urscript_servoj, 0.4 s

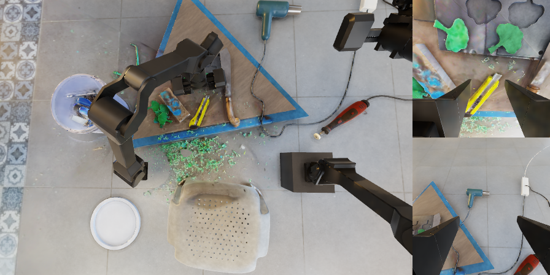R joints 1 69 73 -46 -1 0, 346 -299 406, 75 3 -66, 3 -100 -1, 86. L joints -35 120 80 -50 0 -45, 307 91 116, -1 0 -100, 18 -98 -1, 50. Camera 56 31 797, 10 5 -99, 1 -100 -5
servoj([0.0185, 1.2102, 1.2821, -0.7966, -0.0146, 0.0058]) # right
rq_move(0) # right
servoj([-0.6149, 2.0966, 1.3989, -0.8776, 0.0000, -0.7941]) # left
rq_move(107) # left

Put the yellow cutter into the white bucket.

servoj([-0.7341, 1.9937, 1.1069, -0.6880, -0.0045, -0.4285]) # left
rq_move(103) # left
